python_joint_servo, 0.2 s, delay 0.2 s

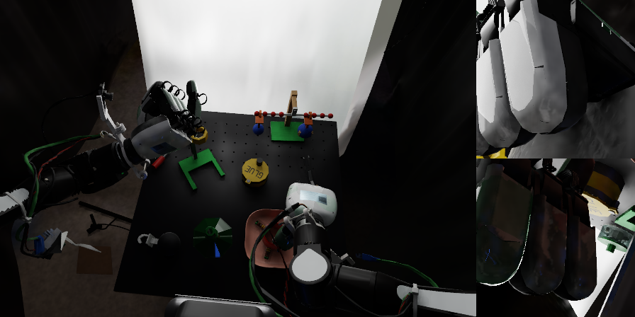R joints -26 -64 33 -84 -75 49, 379 -114 64, 20 52 -83, -94 35 -1, 65, tips 37 117 72, 38 27 79, 24 75 5, 40 72 -8, 55 71 -20. L joints 35 -63 81 38 -70 121, 561 130 270, 98 -17 -13, -13 -95 30, 49, tips 17 -109 82, 17 -35 85, 14 -73 18, 31 -74 7, 48 -74 -3. Camera 138 -16 740, 51 3 -86, 7 -100 1
right.servo_j([-0.453, -1.124, 0.581, -1.467, -1.312, 0.862])
right.gripper.move(0.065)
right.move_thumb(0.037, 0.117, 0.072)
right.move_index(0.038, 0.027, 0.079)
right.move_middle(0.024, 0.075, 0.005)
right.move_ring(0.040, 0.072, -0.008)
right.move_little(0.055, 0.071, -0.020)
left.servo_j([0.616, -1.097, 1.414, 0.655, -1.218, 2.118])
left.gripper.move(0.049)
left.move_thumb(0.017, -0.109, 0.082)
left.move_index(0.017, -0.035, 0.085)
left.move_middle(0.014, -0.073, 0.018)
left.move_ring(0.031, -0.074, 0.007)
left.move_little(0.048, -0.074, -0.003)

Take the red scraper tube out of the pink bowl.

right.servo_j([-0.510, -1.078, 0.540, -1.502, -1.268, 0.851])
right.gripper.move(0.076)
right.move_thumb(0.036, 0.118, 0.072)
right.move_index(0.038, 0.026, 0.079)
left.gripper.move(0.054)
